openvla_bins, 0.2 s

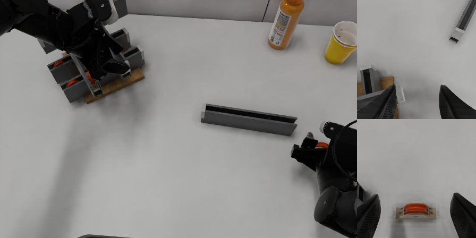R 303 51 693, 27 -41 87, 94 29 -16, 68. L -114 -116 653, 58 21 79, 33 82 -46, 42. Camera 687, 0 -47 -88

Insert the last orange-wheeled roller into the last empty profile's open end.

129 125 122 124 127 124 177 141 133 130 128 131 135 108
